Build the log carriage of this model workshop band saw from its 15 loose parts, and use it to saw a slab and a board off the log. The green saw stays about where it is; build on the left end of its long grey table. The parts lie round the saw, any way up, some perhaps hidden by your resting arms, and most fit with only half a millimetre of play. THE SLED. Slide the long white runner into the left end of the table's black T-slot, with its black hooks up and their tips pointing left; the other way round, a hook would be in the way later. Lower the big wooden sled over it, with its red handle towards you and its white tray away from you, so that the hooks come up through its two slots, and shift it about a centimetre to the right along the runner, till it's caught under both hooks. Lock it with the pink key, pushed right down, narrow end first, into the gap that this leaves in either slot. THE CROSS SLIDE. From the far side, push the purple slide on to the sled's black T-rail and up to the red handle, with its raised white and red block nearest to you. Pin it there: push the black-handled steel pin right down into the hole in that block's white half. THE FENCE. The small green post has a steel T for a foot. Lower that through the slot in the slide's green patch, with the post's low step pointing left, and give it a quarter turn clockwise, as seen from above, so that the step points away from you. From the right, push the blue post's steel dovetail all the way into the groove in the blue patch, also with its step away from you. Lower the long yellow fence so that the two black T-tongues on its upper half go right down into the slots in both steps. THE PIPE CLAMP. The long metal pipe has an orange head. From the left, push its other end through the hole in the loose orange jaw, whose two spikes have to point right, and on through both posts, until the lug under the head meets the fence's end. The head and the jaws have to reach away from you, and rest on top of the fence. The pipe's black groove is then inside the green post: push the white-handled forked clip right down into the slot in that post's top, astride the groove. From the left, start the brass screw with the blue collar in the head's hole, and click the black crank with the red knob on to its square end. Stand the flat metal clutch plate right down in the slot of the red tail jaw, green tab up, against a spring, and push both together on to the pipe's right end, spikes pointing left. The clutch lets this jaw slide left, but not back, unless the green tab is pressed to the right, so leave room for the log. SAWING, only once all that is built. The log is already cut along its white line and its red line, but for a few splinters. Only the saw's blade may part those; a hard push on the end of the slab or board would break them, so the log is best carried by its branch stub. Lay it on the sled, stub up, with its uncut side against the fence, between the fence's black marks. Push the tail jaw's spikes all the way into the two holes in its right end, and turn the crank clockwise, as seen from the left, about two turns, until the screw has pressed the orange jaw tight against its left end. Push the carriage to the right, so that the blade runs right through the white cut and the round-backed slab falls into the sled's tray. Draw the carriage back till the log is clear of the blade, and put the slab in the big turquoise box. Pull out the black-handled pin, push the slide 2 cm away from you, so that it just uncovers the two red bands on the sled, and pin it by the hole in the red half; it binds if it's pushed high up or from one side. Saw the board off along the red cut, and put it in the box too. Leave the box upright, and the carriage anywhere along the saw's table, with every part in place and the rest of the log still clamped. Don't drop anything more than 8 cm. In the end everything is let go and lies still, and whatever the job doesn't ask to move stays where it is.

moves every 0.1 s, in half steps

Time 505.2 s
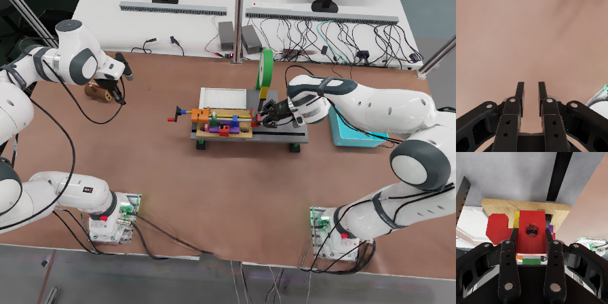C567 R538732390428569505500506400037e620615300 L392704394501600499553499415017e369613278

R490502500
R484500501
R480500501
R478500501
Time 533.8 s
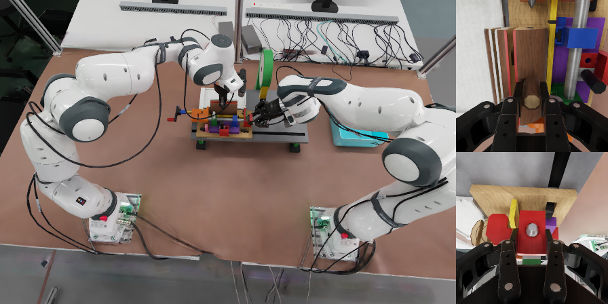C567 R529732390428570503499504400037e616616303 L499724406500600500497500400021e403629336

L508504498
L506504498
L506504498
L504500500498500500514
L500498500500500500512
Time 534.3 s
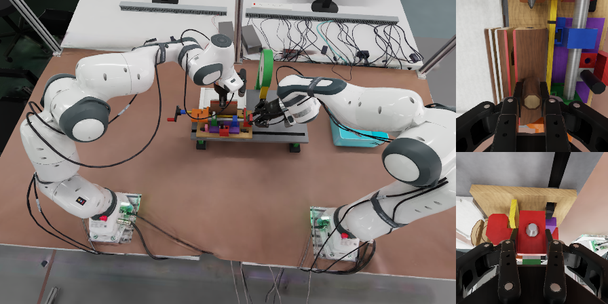C567 R529732390428570503499504400037e616616303 L499724406500600500497500400024e403629336

L500498500500500500512
L500498500500500500506
L500492498
L500486498
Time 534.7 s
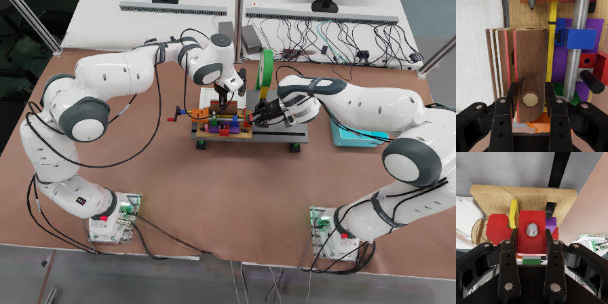C567 R529732390428570503499504400037e616616303 L499723406500600500497500400033e403629336

L500474498
L498464498
L496462496
L494464496
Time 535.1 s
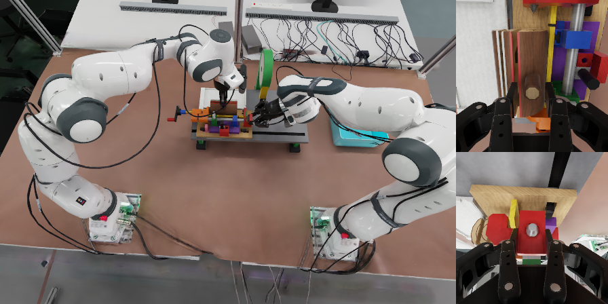C567 R529732390428570503499504400037e616616303 L499718406501600501498501400033e403628335

L494470494
L496478494
L496488494
L496496494
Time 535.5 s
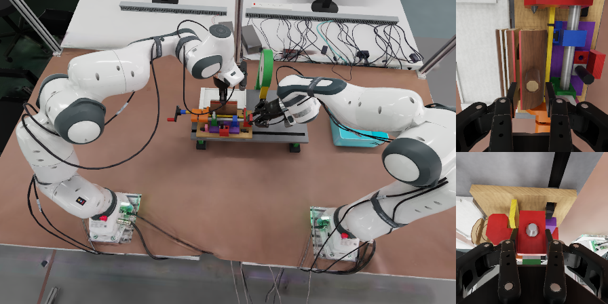C567 R529732390428570503499504400037e616616303 L499715406501600501498501400033e402627334

L496500496
L494502496
L496502496
L496502496
L496502496
L496502496
L496502496
L498502496
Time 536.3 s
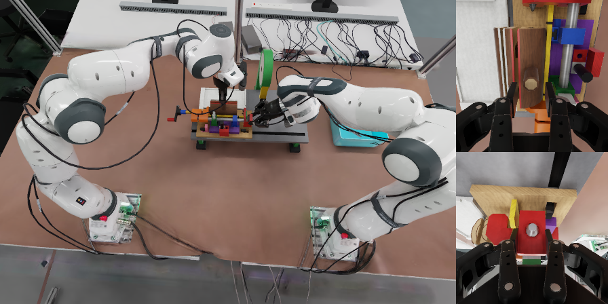C567 R529732390428570503499504400037e616616303 L499714405500600501497501400033e402627334

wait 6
L502502502
L502502502
L502502502
R494500500 L502490502
R490500500498500500490 L500478502
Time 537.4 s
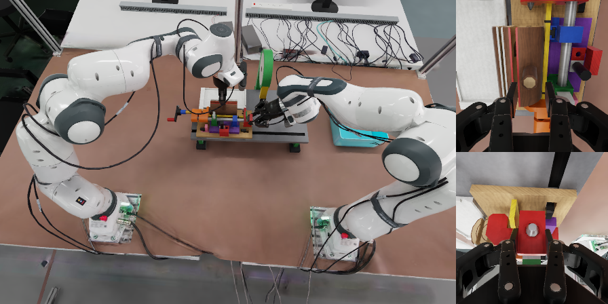C567 R529732390428570503499504400037e616616303 L498714405500600500497500400033e402627334

R484500501 L492466500500500496500
R480500501 L484460497500500494500
R474500501 L460462492501500488500
R470500501 L433462487501500486500
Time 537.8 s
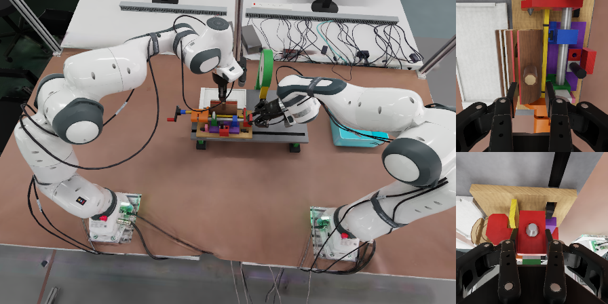C567 R529732390428570503499504400037e616616303 L498709405504600498496498400033e400626332

R466502502 L397472481503500478500
R462502502 L366484473505498474500
R458502502 L332502464504498470500
R456502502494500500490 L308516456506496468500
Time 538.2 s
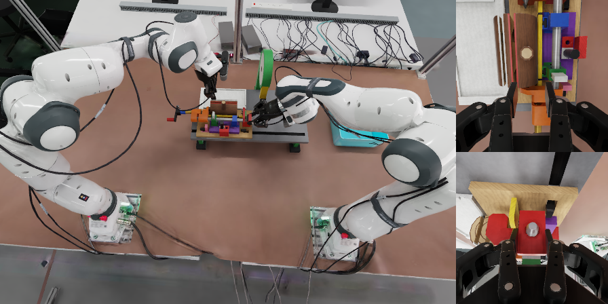C567 R528732390429570504499505400037e616616303 L486706404521598494494496400033e390618322

R454502502 L293530452508494466500
R456504504 L289536452508492466500
R458504504 L297540452508492466500
R460504504 L309542451508492468500
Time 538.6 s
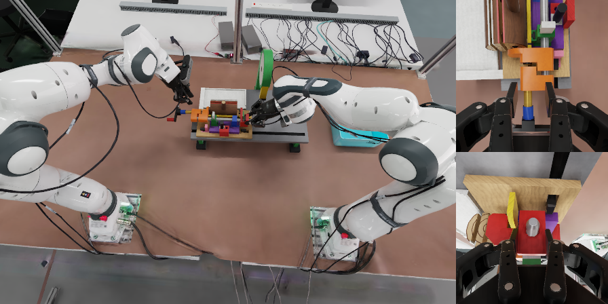C567 R525732390428570503499504400037e615617304 L460709400541591494493496400033e378612304

R464504504 L332542454509492472500
R470504503 L348542458507492474500
R474504503 L370542460505492478500
R476504503 L386542464503494480500
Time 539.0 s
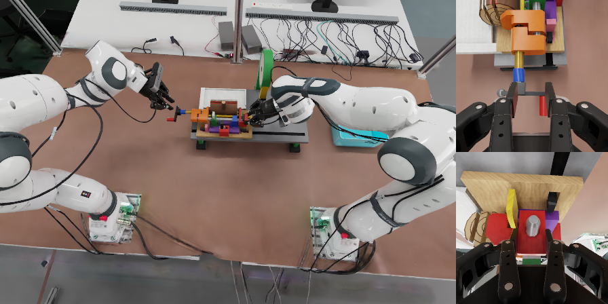C567 R523732390428570503499504400037e614617305 L440715397555583496494499400033e372611295

R476504503 L406542463503494484500
R480504503 L422542464501496484500
R486504503 L444542465501496488500
R494502502 L460544466500496490500
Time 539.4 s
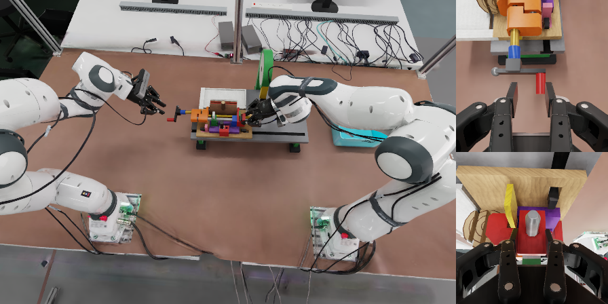C567 R521732390428569502499502400037e613618306 L432720395563578496494500400033e369611294

R496502500 L480544469500496494500
L495546472
L497544480
L497544486500496504500
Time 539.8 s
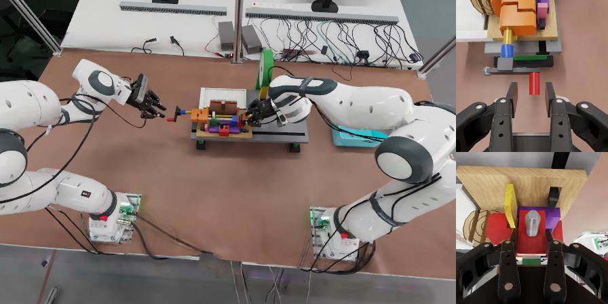C567 R521732390428569502499502400037e613618306 L432723393566575496494500400033e369611294

L493538488500496506500
L492534490500496506500
L488530491500494506500
L488528491500494504500
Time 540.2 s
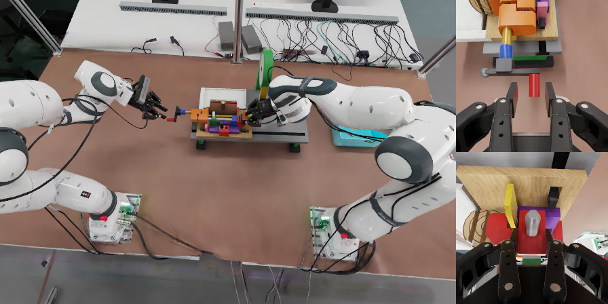C567 R521732390428570502499502400037e613618306 L433724393566575496494500400033e369611295

L486526491500494504500
L485528489500496506500
L483528489500496506500
L483528489500496506500
L483528489500496506500
L483528489500496506500
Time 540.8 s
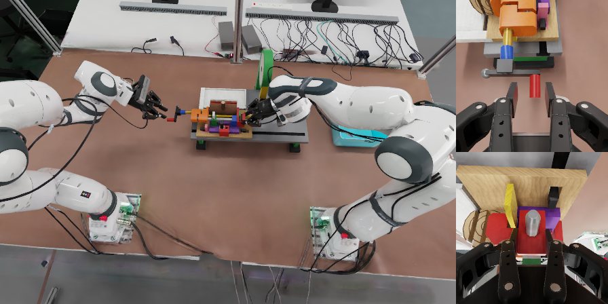C567 R521732390428570502499502400037e613618306 L433724393566575497494500400033e369611295

L483528489500496506500
L487524489498496504500
L492516492
L496506496
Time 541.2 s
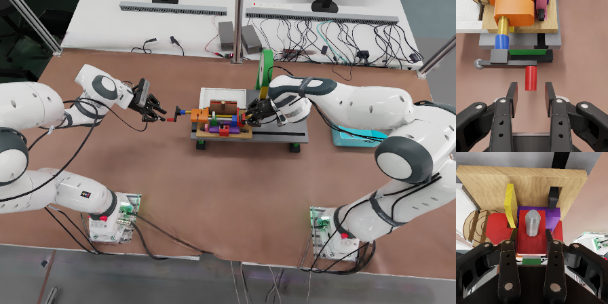C567 R521732390428570502499502400037e613618306 L431728391564577497496499400033e369611295

hold
hold
hold
R498502500500500500514
R500500500500500500512
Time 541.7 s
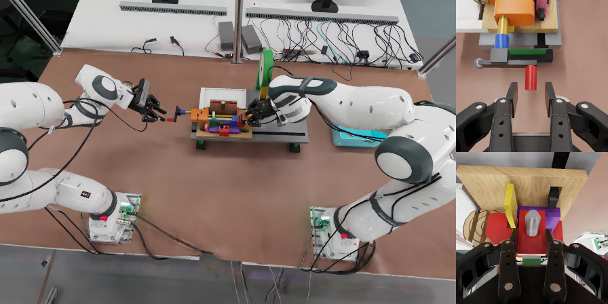C567 R521732390428570502499502400039e613618306 L431728392564577497496499400033e369611295

R500500500500500500512
R502500500500500500507
R516500501
R530496502
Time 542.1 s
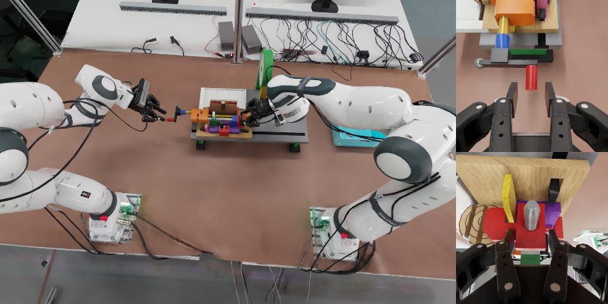C567 R518731390428569502500502400049e613618306 L431728392564577497496499400033e369611295

R540488502
R550478501
R558472499
R562466497
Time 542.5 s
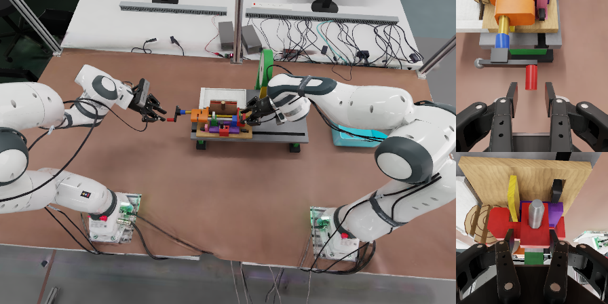C567 R520729392429570502499503400049e613618306 L431728392564577497496499400033e369611295

R562466491
R561470485
R555480483
R551486481
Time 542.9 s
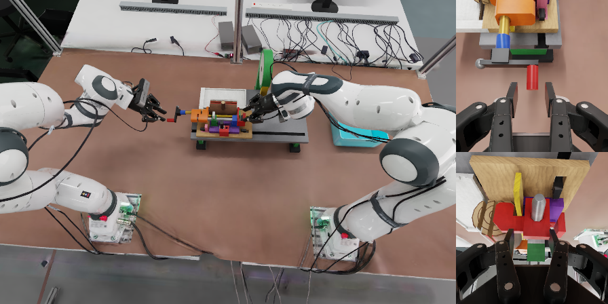C567 R522726392428570503499503400049e615617304 L431728392564577497496499400033e369611295

R547492482
R545494482
R543496484
R543496484
R543496484
R543496484
R543496484
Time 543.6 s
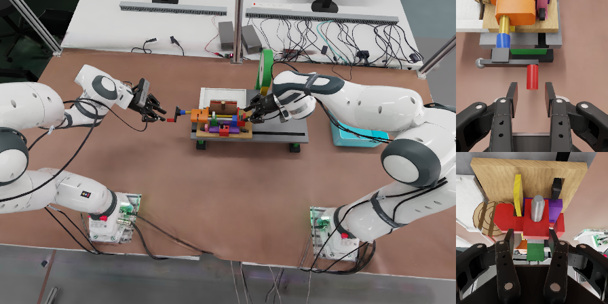C567 R523726392428570503499503400049e616616303 L431728392564577497496499400033e369611295

R539494484
R527494487
R513494489
R504498494
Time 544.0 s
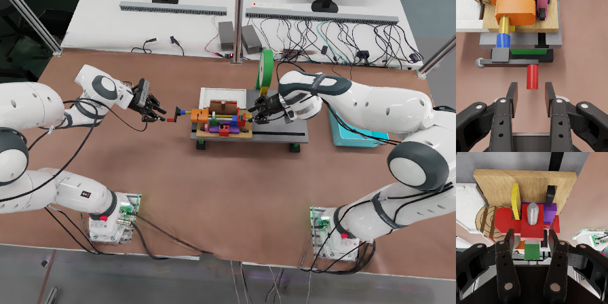C567 R528725391428570502499502400049e618615301 L431728392564577497496499400033e369611295

R500502496
R498504498
R498504498
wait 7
R506492500
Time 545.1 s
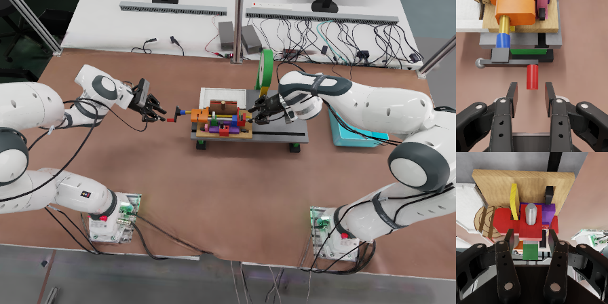C567 R528725390428570502499502400049e618615300 L431728392564577497496499400033e370611295

R514484499
R516478499506496498500
R518472497512492497500
R516468495522482495500
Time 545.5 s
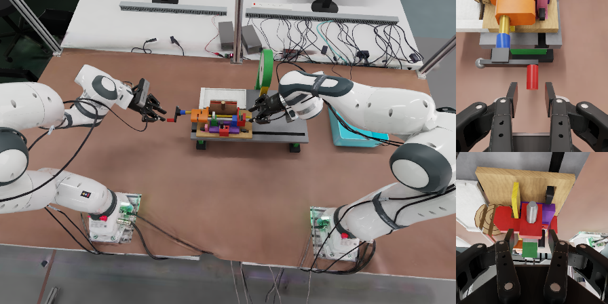C567 R529723390429571502503506400049e619615299 L431728392564577497496499400033e370611295

R514470493532476494500
R507470490544466490515
R501472488553460487515
R495474486559454483514
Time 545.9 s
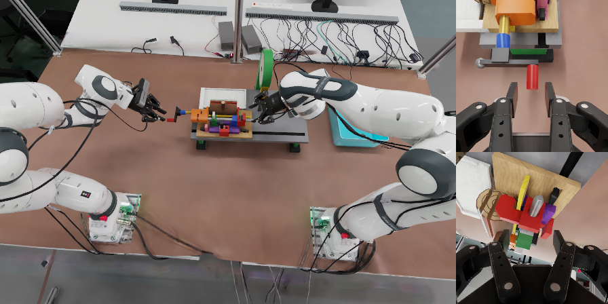C567 R529719389432573504523526406063e621614296 L431728392564577497496499400033e370611295

R489474487563452481500
R487474487563450481500
R487474489563448479500
R487476489563448479500
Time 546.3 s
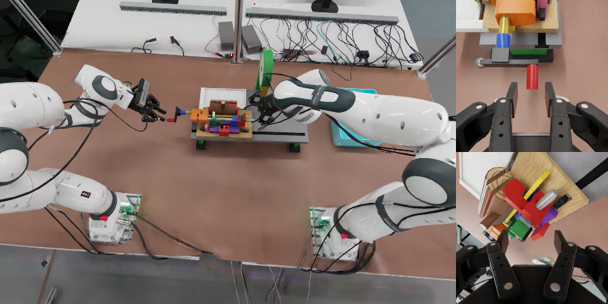C567 R526716387438578509551549429064e621613292 L431728392564577497496499400033e370611295

R488476491563446477500
R486478491561446477500
R486478491559446475500
R484478491557444475500
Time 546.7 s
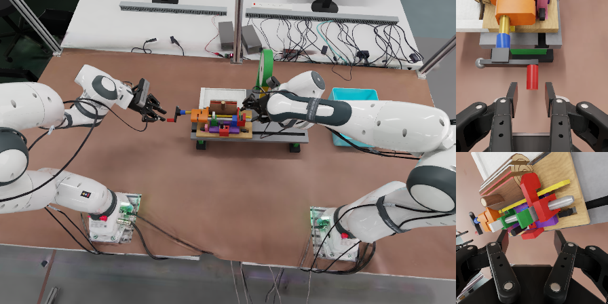C567 R523714385445582515574557464064e622613289 L431728392564577497496499400033e370611295

R484478491557444475500
R482480491555442473500
R481480489555442473500
R479482487553442471500
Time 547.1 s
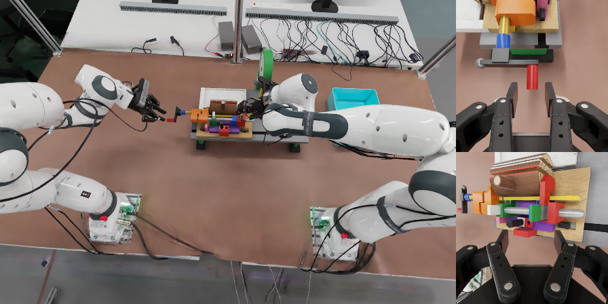C567 R520712383452585522587548505064e621612288 L431728392564577497496499400033e369611295

R479484487553442471500
R479486487551440469500
R479486487549440470500
R479488489546440468500
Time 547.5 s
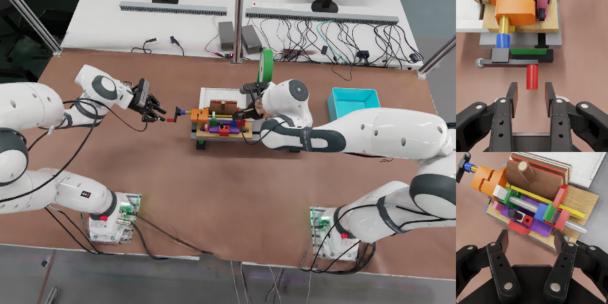C567 R516712380459587528586526544064e621612287 L431728392564577497496499400033e369611295

R480490491546440468500
R480492493544438468500
R478492493542438466500
R478496495540438464500
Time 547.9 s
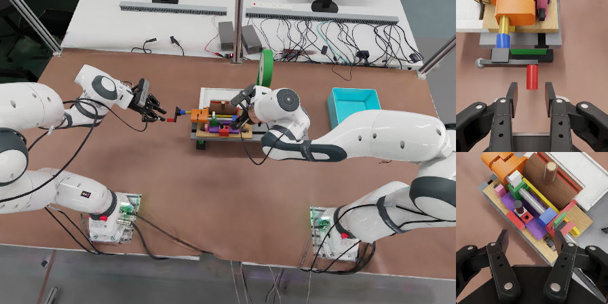C567 R514712377466587535568498573064e620613287 L431728392564577497496499400033e369611295

R476498495538438462500
R474502495536438460500
R472504495534438458500
R468506498530438456500
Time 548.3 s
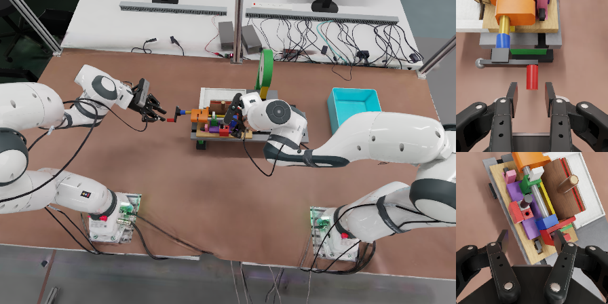C567 R512713374472586542538469587064e619613286 L431728392564577497496499400033e369611295

R466510500528438457500
R462512500528436455500
R462514500526436455500
R460516496524436453500
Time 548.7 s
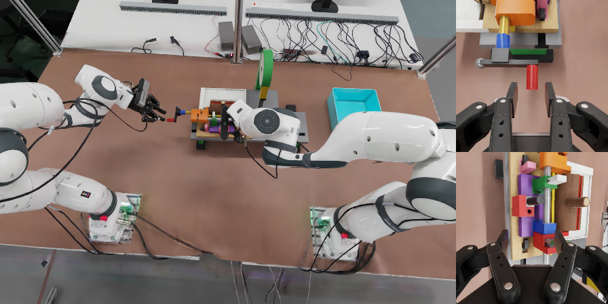C567 R510715372479585547498451587064e617613288 L431728392564577497496499400033e369611295

R460516494524438451500
R458516492522438451500
R458516492520438451500
R458518492517438449500
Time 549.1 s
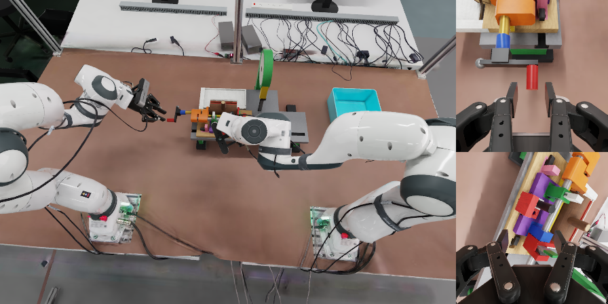C567 R508718370486584552457447573064e614614291 L431728392564577497496499400033e369611295

R458520492517438447500
R458522492515438447500
R456522492515438447500
R458524492513438445500
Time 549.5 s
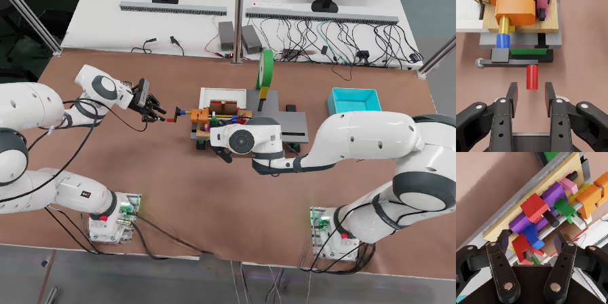C567 R506720368492582557423459548064e610615294 L431728392564577497496499400033e369611295

R458526494511440443500
R460526494509442445500
R460526496507446450500
R462524500506454456500
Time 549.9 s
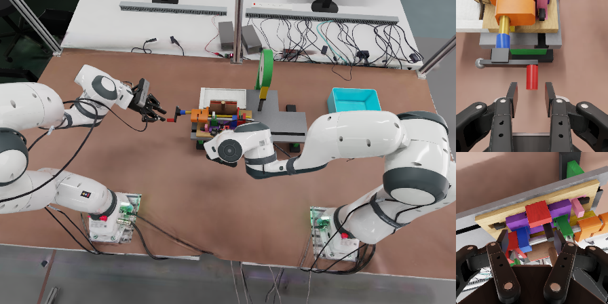C567 R503724367498580560404482520064e606617297 L431728392564577497496499400033e369611295

R466522502504460462500
R468520502503470472500
R472516501501476478500
R474524509499486486500
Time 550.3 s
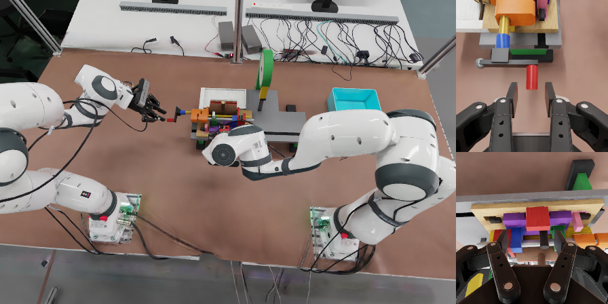C567 R502726368501578562400497505064e603619300 L431728392564577497496499400033e369611295

R475530515500492492500
R475532517
R477530517
R479522513
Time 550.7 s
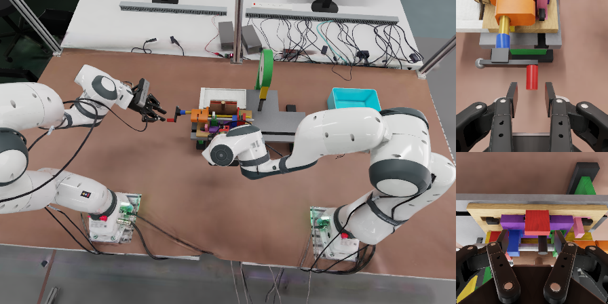C567 R502729369502578562400501502064e601620302 L431728392564577497496499400033e369611295

R480514509
R480508505
R480506503
R480504503
R480506503
R480506501
R482506501
R482506501
R482506501
R482506501
R482506501
